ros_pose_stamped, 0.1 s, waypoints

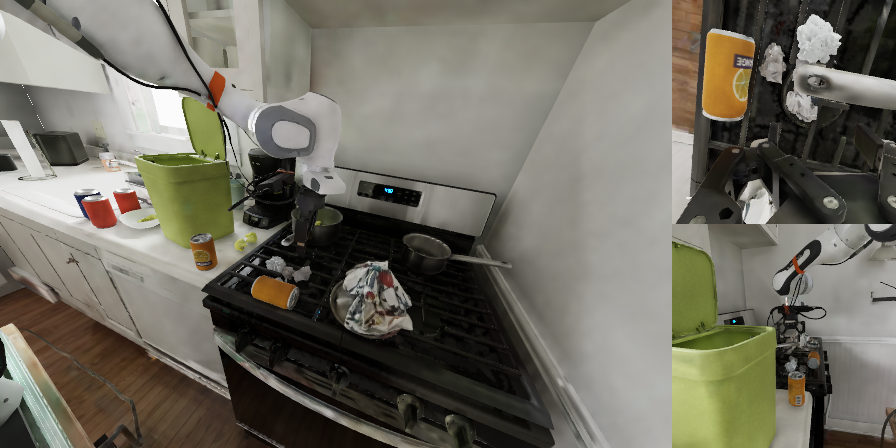R 530 -324 139, -5 6 -100, 94 35 -2, 73. Camera 139 -589 438, 82 37 -44, 46 -88 10
pose: {position: {x: 0.5304, y: -0.3238, z: 0.1391}, orientation: {x: -0.572, y: -0.819, z: -0.012, w: 0.038}}
gripper: {position: 0.0727}

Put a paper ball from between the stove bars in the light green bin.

pose: {position: {x: 0.5333, y: -0.3283, z: 0.1351}, orientation: {x: -0.566, y: -0.824, z: -0.018, w: 0.035}}
gripper: {position: 0.0722}
